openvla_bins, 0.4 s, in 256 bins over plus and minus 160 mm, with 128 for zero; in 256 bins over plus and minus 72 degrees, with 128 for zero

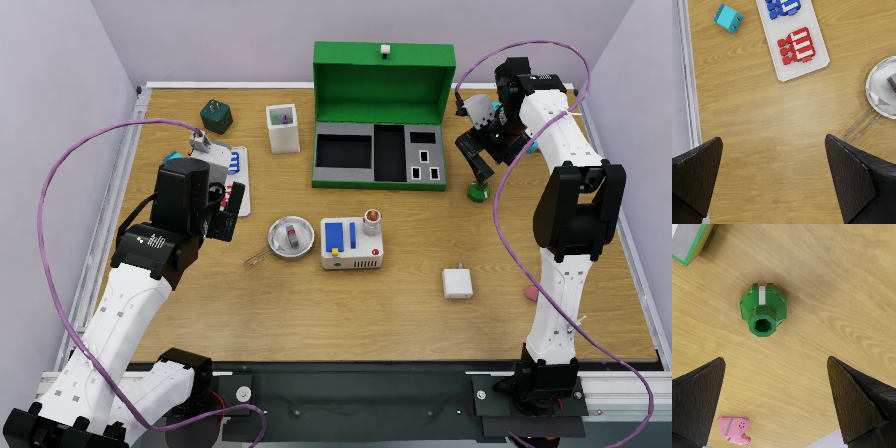R 336 -118 1054, -11 32 94, 79 -54 28, 82. L -240 -29 860, -10 -41 91, 94 25 21, 82. Camera 947, 0 -49 -87

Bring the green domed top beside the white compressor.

128 128 128 128 128 128 254 106 131 130 107 138 112 255
